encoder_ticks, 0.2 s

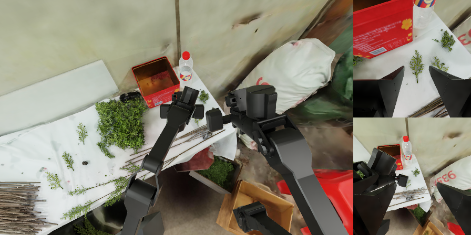R joints 0 71 73 -44 1 0, 354 -235 276, 74 -3 -67, -3 -100 1, 86. L joints -39 142 125 -42 -13 -19, 489 -125 66, 53 -15 -83, -29 -96 0, 53. Camera 149 -3 769, 40 -11 -91, -28 -96 0
2044,2860,2881,1544,2061,2053,86,1601,3665,3475,1571,1905,1830,53

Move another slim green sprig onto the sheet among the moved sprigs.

2044,2860,2881,1544,2061,2053,86,1603,3692,3493,1582,1907,1833,53
